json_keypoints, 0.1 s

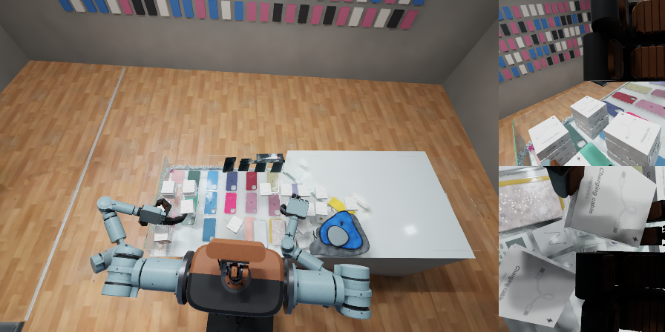R 451 -255 45, -6 2 -100, -76 65 6, 70, tips -67 -64 113, -94 -152 119, -67 -158 116, -14 -82 62, 6 -92 53. L 359 423 172, 93 1 -37, 0 -100 -2, 147, tips -81 47 121, -118 210 87, -92 222 82, -12 82 61, 8 92 53. Camera -105 -38 1380, 53 3 -85, 8 -100 1
{"right": {"points": [459.0, -257.2, 164.3, 485.4, -283.7, 41.7, 417.0, -225.3, 47.5], "thumb": [-67.4, -64.4, 112.7], "index": [-94.2, -152.2, 118.7], "middle": [-67.3, -157.5, 116.1], "ring": [-14.2, -81.7, 61.9], "little": [5.6, -91.8, 53.0]}, "left": {"points": [247.3, 421.6, 216.1, 359.3, 339.5, 170.7, 358.6, 506.2, 173.3], "thumb": [-80.7, 47.0, 120.7], "index": [-118.0, 210.1, 86.7], "middle": [-92.3, 222.3, 82.0], "ring": [-12.0, 82.2, 61.0], "little": [8.2, 91.7, 52.8]}}

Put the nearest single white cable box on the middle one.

{"right": {"points": [457.9, -253.3, 171.2, 472.2, -270.1, 49.5, 426.0, -232.0, 53.6], "thumb": [-68.0, -64.0, 113.1], "index": [-94.3, -152.5, 118.7], "middle": [-67.4, -157.8, 116.1], "ring": [-14.2, -81.6, 61.7], "little": [5.5, -91.7, 52.8]}, "left": {"points": [247.3, 421.7, 216.1, 359.2, 339.5, 170.7, 358.6, 506.2, 173.2]}}
